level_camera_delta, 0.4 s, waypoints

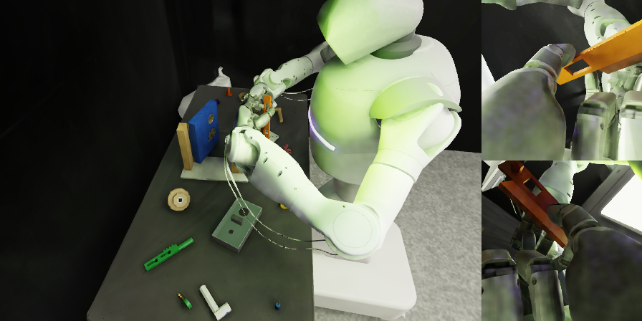R 69 577 769, 20 27 -94, 98 1 21, 28, tips -51 -72 199, -47 -106 197, -29 -73 101, -9 -76 96, 11 -84 87. L 85 522 741, 72 16 67, -69 25 68, 24, tips -44 80 195, -44 114 195, -23 80 98, -2 81 92, 15 86 84. Camera 826, 0 72 70, 100 0 0

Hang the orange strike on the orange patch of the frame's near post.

R503505485501500499502t500500500i500501500 L500500500500500500476t500500500m500500500
